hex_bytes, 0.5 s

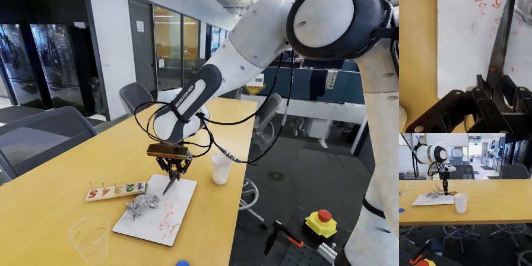R -79 484 623, 2 100 -1, -98 3 17, 28. Camera 547, 1 42 91, 100 -3 0

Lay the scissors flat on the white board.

99A7FC8FC7F380D781FED
